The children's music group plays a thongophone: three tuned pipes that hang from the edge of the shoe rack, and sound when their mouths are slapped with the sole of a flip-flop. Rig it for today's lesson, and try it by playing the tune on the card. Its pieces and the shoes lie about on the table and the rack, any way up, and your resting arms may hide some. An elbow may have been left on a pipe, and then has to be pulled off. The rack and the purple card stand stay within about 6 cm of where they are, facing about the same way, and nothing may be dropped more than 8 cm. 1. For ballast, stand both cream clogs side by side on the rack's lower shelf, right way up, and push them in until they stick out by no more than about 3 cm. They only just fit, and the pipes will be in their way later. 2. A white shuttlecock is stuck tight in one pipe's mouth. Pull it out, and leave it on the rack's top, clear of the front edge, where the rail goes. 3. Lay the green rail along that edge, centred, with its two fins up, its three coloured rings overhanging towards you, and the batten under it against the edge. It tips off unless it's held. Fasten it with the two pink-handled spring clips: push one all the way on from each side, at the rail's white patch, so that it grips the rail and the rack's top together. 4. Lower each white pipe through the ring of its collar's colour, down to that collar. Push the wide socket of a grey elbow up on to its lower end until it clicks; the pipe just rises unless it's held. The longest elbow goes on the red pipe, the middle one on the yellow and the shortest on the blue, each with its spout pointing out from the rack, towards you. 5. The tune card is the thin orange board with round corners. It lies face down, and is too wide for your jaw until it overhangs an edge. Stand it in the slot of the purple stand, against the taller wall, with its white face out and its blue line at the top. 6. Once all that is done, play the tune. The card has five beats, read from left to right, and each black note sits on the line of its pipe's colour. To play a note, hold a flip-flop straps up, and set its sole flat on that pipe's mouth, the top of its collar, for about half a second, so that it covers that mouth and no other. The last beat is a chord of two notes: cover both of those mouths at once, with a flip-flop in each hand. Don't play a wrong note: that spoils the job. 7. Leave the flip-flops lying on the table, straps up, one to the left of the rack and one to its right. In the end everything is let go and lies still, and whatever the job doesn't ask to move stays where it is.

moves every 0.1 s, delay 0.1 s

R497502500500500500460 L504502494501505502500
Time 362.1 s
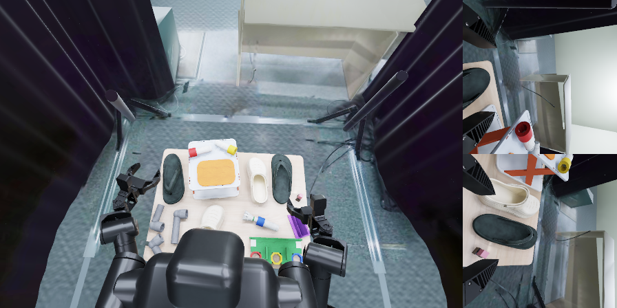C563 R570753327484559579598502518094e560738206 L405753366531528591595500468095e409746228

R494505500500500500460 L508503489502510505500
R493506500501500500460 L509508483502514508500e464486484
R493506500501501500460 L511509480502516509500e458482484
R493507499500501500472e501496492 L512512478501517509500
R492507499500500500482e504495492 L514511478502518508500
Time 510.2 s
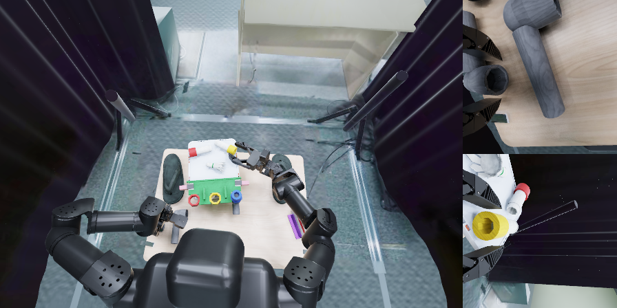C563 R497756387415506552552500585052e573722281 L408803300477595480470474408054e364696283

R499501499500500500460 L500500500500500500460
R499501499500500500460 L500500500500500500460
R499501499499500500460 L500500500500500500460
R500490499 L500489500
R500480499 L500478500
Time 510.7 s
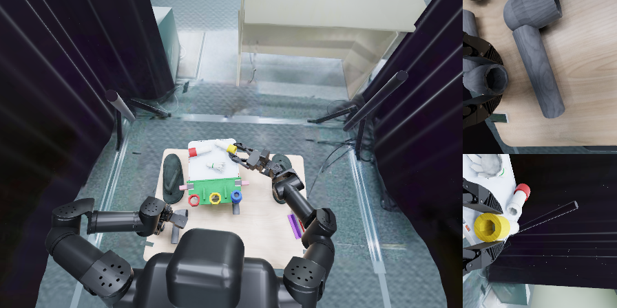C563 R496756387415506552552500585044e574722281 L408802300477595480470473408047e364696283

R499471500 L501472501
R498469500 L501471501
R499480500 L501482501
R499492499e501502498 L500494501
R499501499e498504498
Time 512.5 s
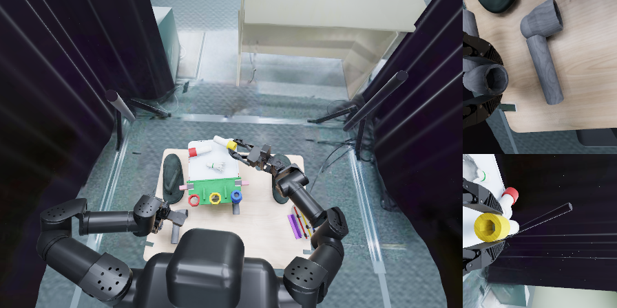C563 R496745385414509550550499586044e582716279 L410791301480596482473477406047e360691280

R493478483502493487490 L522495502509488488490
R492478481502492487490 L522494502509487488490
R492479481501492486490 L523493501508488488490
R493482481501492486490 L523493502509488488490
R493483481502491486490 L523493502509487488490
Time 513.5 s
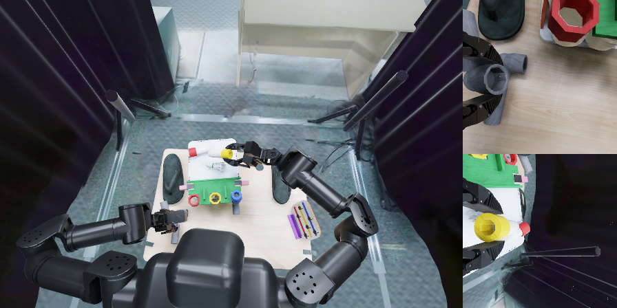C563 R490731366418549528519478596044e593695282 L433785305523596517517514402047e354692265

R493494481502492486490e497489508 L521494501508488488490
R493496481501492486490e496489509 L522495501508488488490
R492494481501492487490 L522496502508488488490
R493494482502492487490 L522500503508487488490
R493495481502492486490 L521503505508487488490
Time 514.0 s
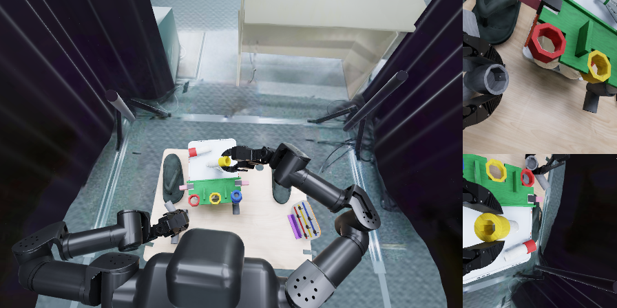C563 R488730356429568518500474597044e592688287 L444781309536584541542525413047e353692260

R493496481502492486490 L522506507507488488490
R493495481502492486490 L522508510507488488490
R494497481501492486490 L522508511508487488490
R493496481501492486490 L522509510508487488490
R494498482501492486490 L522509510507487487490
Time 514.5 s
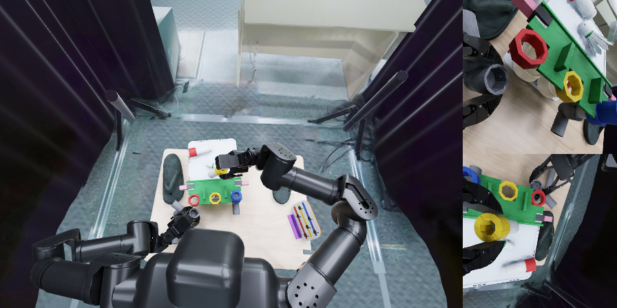C563 R485728346447584511480475595044e586679294 L455782316540566563566527430047e357704258

R494499482502492486490 L521509511507487488490e519539487
R495503482502492486490 L521509511508487488490e523540485
R494504481501492486490 L521508511508487488490
R495507482501492486490 L521509512508487488490
R495508482502492486490 L522509512508487488490
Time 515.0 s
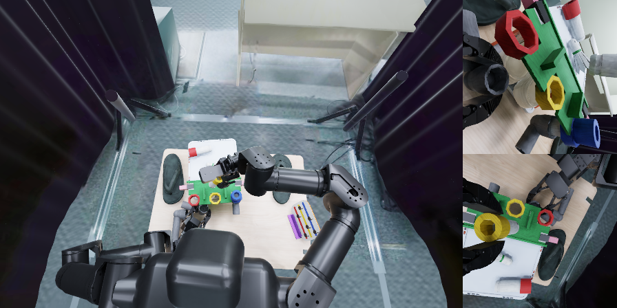C563 R482730337468594506461481590044e577670301 L466784323536545582585520452047e367722254

R498506489501495491490 L512508506504493493490
R497506491501496492490 L510507505504494494490
R498508491501496491490e483495508 L512504509506492493490
R496508489501495491490e482495508 L514506507505492493490
R499505494500497496490 L506505504502495496490
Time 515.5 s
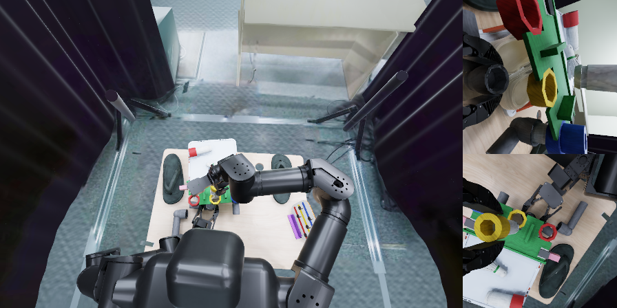C563 R480733330484599505450487586044e567664305 L474786328529531591594511467047e380734250

R499504496501497496490 L505503504502496496490
R500504496501498495490 L506502505503495496490
R498505494501498495490 L507503504503496496490
R499504496501498496490 L505503504502496497490
R499504496500498497490 L504503504502496497490
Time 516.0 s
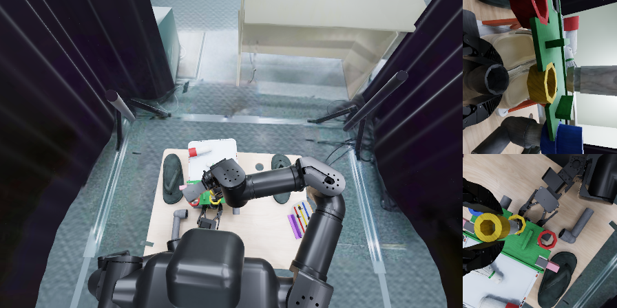C563 R480736327491599505446491583044e562663307 L477787330524524594596506474047e388740249

R500503497500498497490 L505502503502497497490
R500504497501498496490 L504503503502497497490
R499502499501499497490 L503501503501497498490e511505493
L501501501e506503494
hold
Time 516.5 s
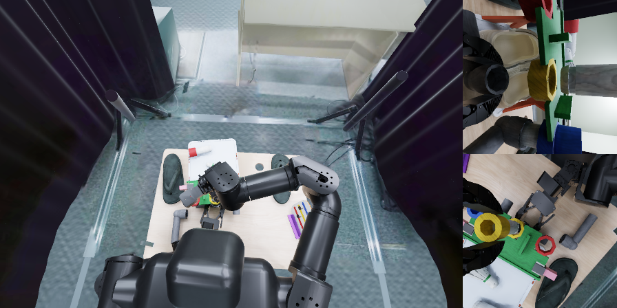C563 R479737325496600505442494581044e558661308 L479788332520520596598503479047e393743248

hold
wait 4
R500504501
R500508502
R500509502
R500509500
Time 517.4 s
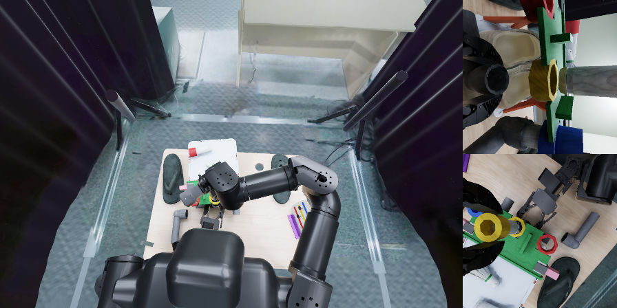C563 R479739326497600506443493582044e558662308 L479788331520520596598503479047e394743247

R499508499
R499508499
R499505499
R500505500
R500507500
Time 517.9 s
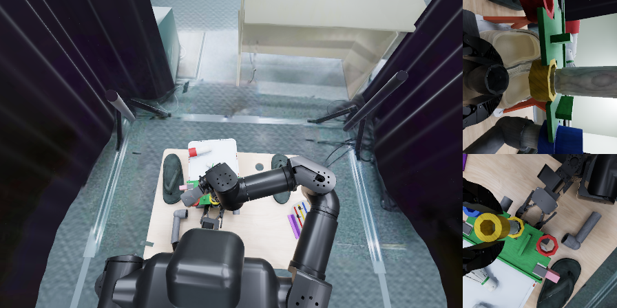C563 R479742326497600506443493582044e558664309 L479788331520520596598503479047e394743247

R500506500
R500503500
hold
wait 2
R499510500
R499520500
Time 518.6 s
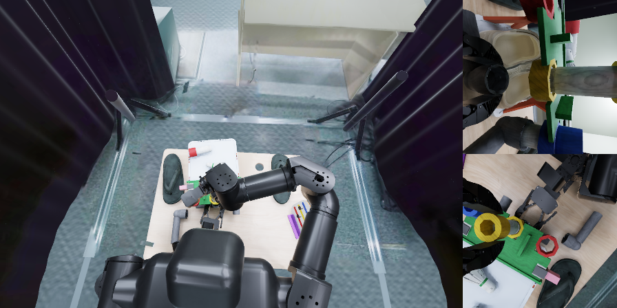C563 R479744326496600506443493582044e558665309 L479788331520520596598503479047e394743247

R500524500
R500521500
R500515500
R500512500
R500511500
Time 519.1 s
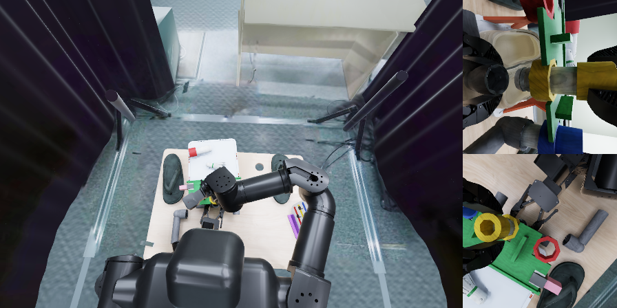C563 R479753327496600506443493582044e557670309 L479788331520520596598503479047e394743247

R500510500
R500508500
R500505500
R500505500
R500506500
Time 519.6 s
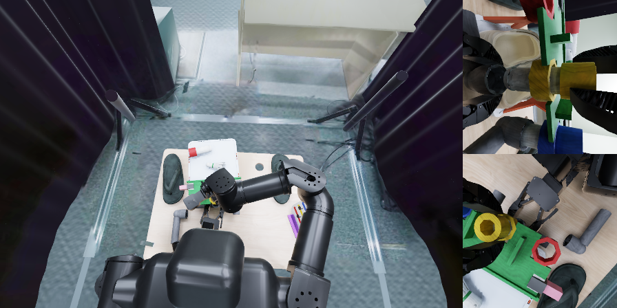C563 R479757327496600506443493582044e556673310 L479788331520520596598503479047e394743247

R500507500
R500505500e502508499
R500502500e502506499
hold
hold
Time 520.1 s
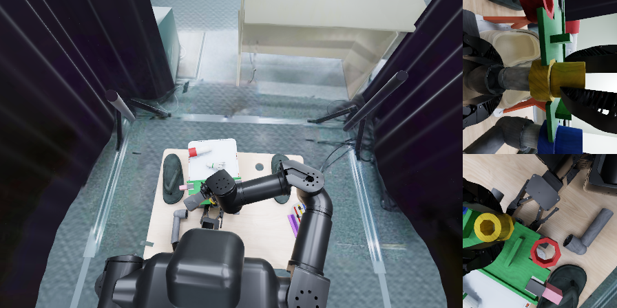C563 R479759327496600506442493581044e556675309 L479788331520520596598503479047e394743247

hold
L500499500
L499497501499500501490
L499496501498500501490
L499495501498500501490
L500493501
L500492501
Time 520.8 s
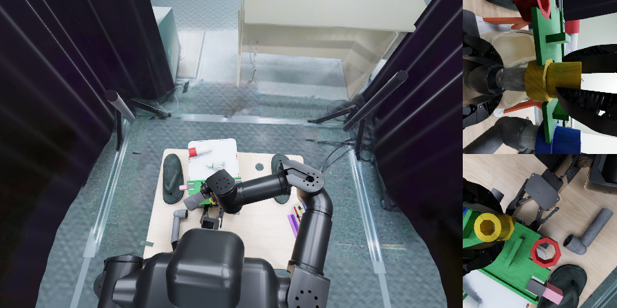C563 R479759327496600506443493582044e556675309 L479787331519523595598503480047e392742247

L500491501
L500491500
L500491500
L500492500
L500491501
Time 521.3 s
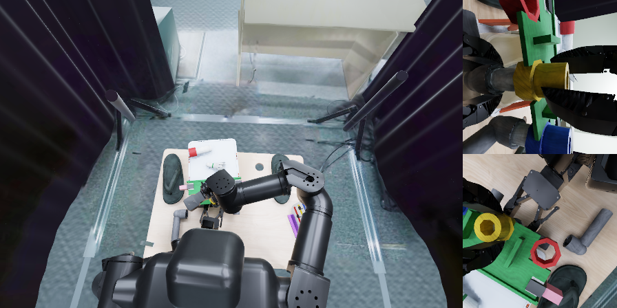C563 R479759327496600505443494582044e556675309 L479783331519523595598503480047e391741247

L500491501
L500491501
L500491500
L501489500
L501489500
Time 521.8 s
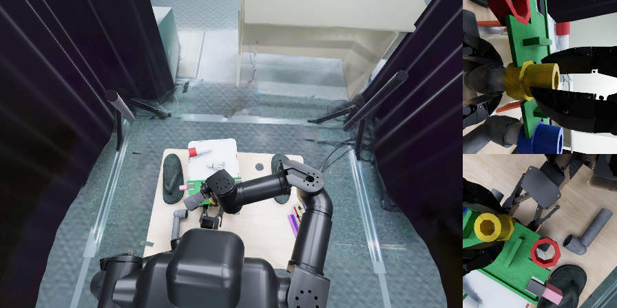C563 R479759327496600505443493582044e556675309 L479780331519524595598504480047e389741248

L501493501
L501495501
L501496501
L501498501
L501498501
L501497501
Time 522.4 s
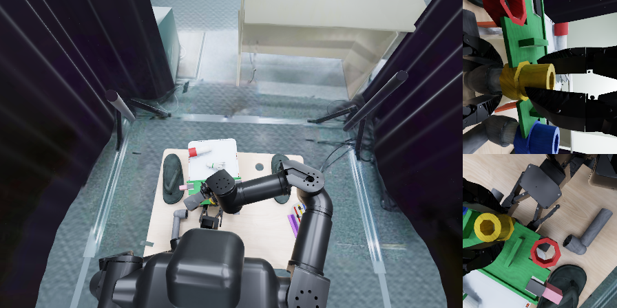C563 R479759327496600506443493582044e556675309 L479779331519524595598504480047e389740248

L501497501
L501498501
L501498501
L501497501
L501497501
L501497501
L501497501
L501497501
L501498500
L501498500
L500498500
L500498500500500499514
L501498500500500499512
L501498500500500499510
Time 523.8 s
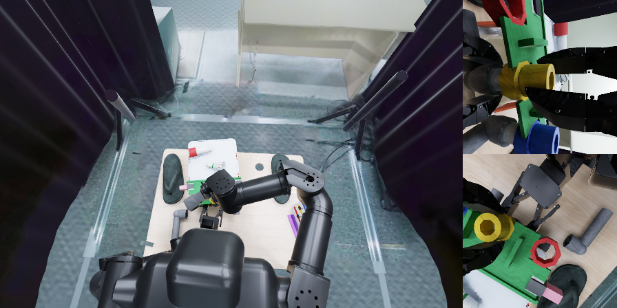C563 R479759327496600506443493582044e556675309 L479778331519524595598503480050e389740248

L500501500500500500505
hold
L499502500
L499503499
L499503499
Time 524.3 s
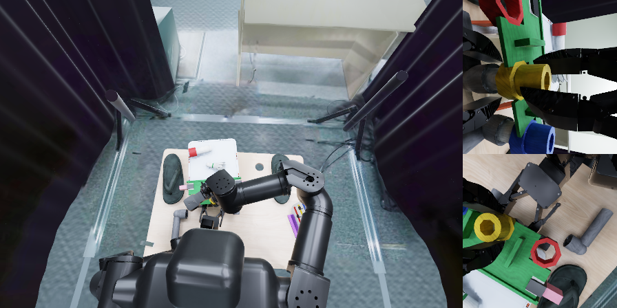C563 R479759327496600506443493582044e556675309 L479777332519523595598502480057e389740248

L499503499
L495500487
L492497475
L484498469499503501510
L477497472499504500510
L480500482499503500508
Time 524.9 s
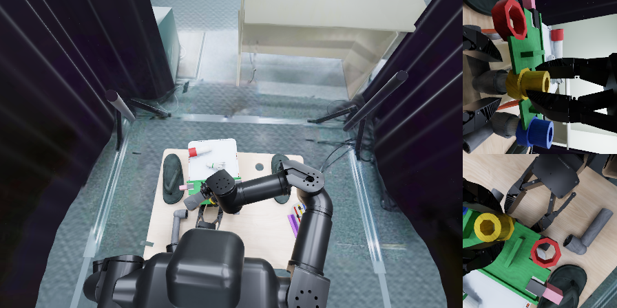C563 R479759327496600506443493582044e557675309 L475775324521522595598503478061e383737245

R500500500500496500490 L479500486499504500500
R500500500500493500490 L471499488500506500500
R501500500500492500490 L464499487500507500500
R501500500500495500490 L478501491499504500500e481481493
R501500500500493499490 L478501492499504501500e483481493
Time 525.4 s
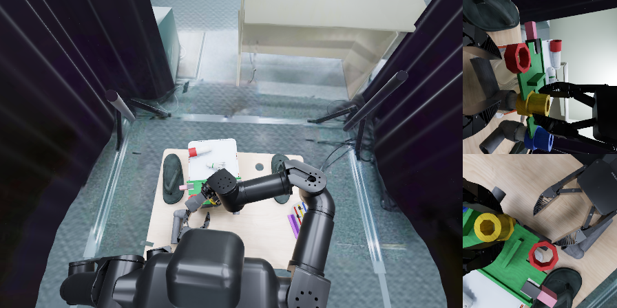C563 R479759327496600505436493577044e558673309 L462773317529521593595502470067e369725243

R501500500500490499490 L471498491500506500500
R501500500500488499490 L462499490500506500500
R501500500500493500490 L476502493500503501500
R501500500500492500490e504501499 L477501502500507501500
R501500500500488499490 L473496509500512499500
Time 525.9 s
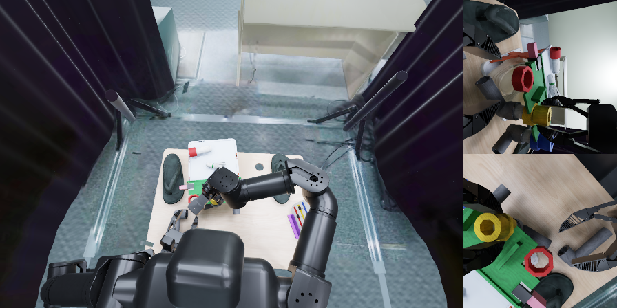C563 R479759327496600505425494566044e559671309 L450771314539520590592500460067e360713243

R501501500500488499490 L467497513501510501500
R501501500500488499490 L474495519501511500500
R501500500500486499490 L478494526501513499500
R501500500500489499490 L479494527502510500500
R501500500501489499490 L481494526502510500500
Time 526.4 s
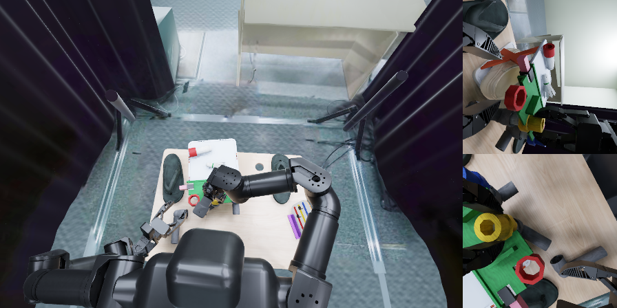C563 R479759327496600504412495547044e561669308 L439767322559517579581498441067e354701248

R501500500501486499490 L480493527502513500500
R501500500500488500490e503502499 L479494526502510500500
R501500501500489500490e502503499 L480494527502510500500
R501501500500487499490 L480493528502513499500
R501500501500489499490 L480492528502509500500
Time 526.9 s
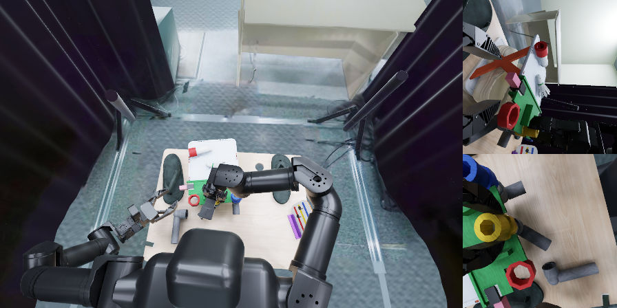C563 R479759326496600503404495526044e561669308 L431763333576514564564498424067e353698252

R501500501500489499490 L485493530502508500500
R501500500501487499490 L490494532501511499500
R501500500501488499490 L489493535502510499500
R501500501500489499490 L498494535502507500500
R501501501500488499490e498504501 L506496536501505500500
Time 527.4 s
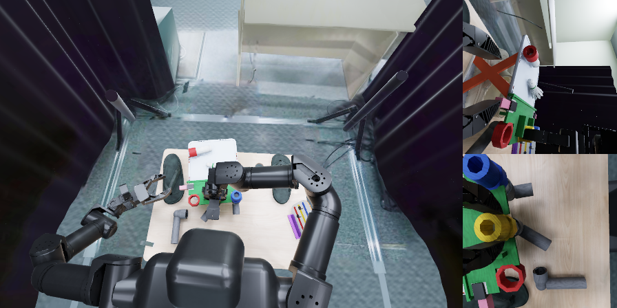C563 R479759326496600503400496505044e560668308 L427760347587510548548499412067e356704257

R501500501500487499490e498505501 L511494537501506499500
R500500500500493500490 L505496525500503500500e512516510
R500500501500493499490 L506496525500502500500e513516511
R500500500501490499490 L510499527500504499500
R500500501501489499490 L514497532501504499500
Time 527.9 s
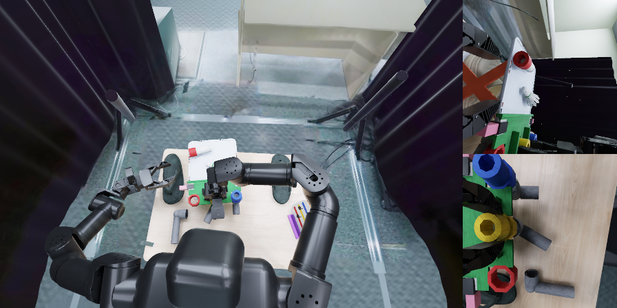C563 R479759326497600502401497487044e559668309 L432758361592509539539499408067e363712265

R501500501500493500490 L506497524
R501500501500494500490 L504498519500502500500
R500500501500494500490 L505500517
R500500501500494499490e498506501 L506499518500502499500
R500500500501495499490e499507501 L504500513
